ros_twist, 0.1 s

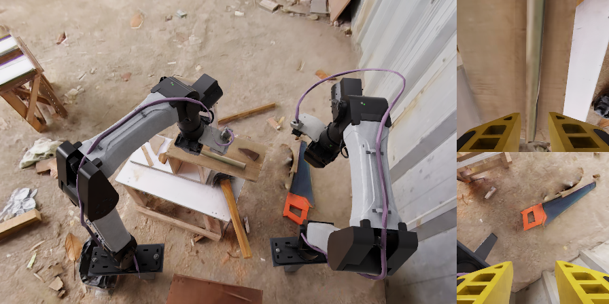R 199 -277 510, 24 7 -97, 74 -66 13, 35. L 265 43 476, 16 -6 -99, -92 35 -17, 22. Camera -174 -24 1132, 53 -3 -85, -5 -100 0

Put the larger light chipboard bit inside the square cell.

right_twist: {linear: {x: 0.000, y: 0.000, z: 0.000}, angular: {x: 0.00, y: 0.00, z: 0.00}}
right_gripper: {position: 0.035}
left_twist: {linear: {x: 0.022, y: 0.279, z: -0.024}, angular: {x: -0.02, y: 0.06, z: 0.81}}
left_gripper: {position: 0.022}
